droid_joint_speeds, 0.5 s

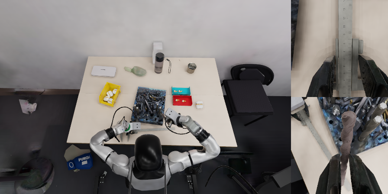R joints -67 -97 30 -27 88 56 27, 262 -127 187, 39 57 -72, 83 -55 1, 11. L joints -75 65 -74 -19 -37 45 -43, 241 90 15, 0 -36 -93, -100 1 0, 29. Camera -29 12 1076, 45 -2 -89, -6 -100 -1

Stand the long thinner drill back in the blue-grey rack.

[0.09, 0.79, 0.23, -0.11, -0.15, -0.69, -0.77, 1.00, 0.00, 0.00, 0.00, 0.00, 0.00, 0.00, 0.00, 1.00]
